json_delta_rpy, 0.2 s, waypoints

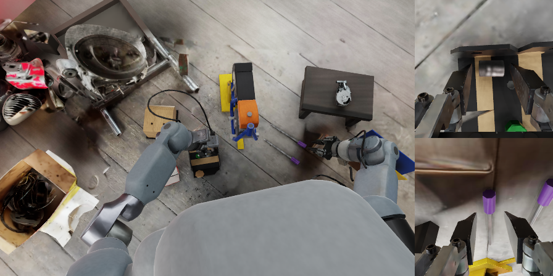R 258 -436 57, 36 33 -87, -67 74 0, 30. L 342 -43 21, -3 -44 -90, -100 9 0, 40. Camera 102 32 1203, 24 -5 -97, -22 -98 0

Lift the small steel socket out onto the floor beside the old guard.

{"right": {"position": {"x": 0.1, "y": -0.2, "z": 0.1}, "rotation": {"roll": -0.1, "pitch": 0.0, "yaw": 0.0}}, "left": {"position": {"x": -0.1, "y": 0.3, "z": -0.1}, "rotation": {"roll": 0.1, "pitch": 0.0, "yaw": 0.0}, "grip": 0.00}}
